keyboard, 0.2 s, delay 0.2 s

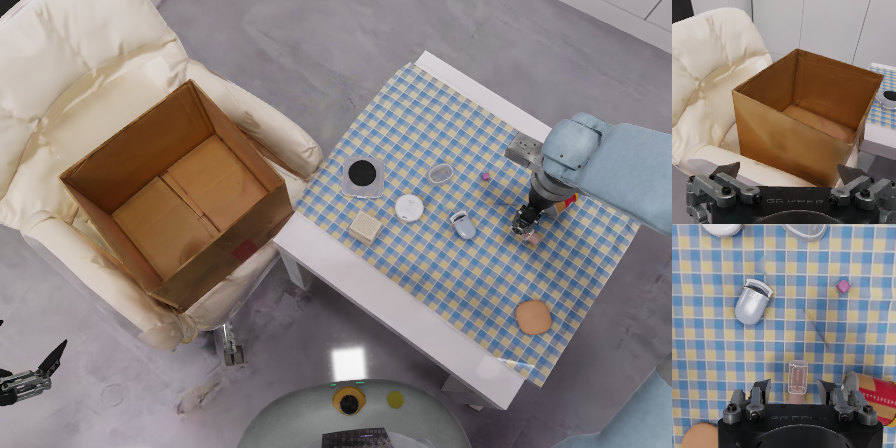R 362 1005 303, 7 100 -6, 59 1 81, 52. L -446 819 79, 24 59 77, 96 -2 -28, 104. Camera 1075, 0 96 28, 100 0 0

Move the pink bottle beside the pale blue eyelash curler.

R> d3 f3 s1 e1 x1
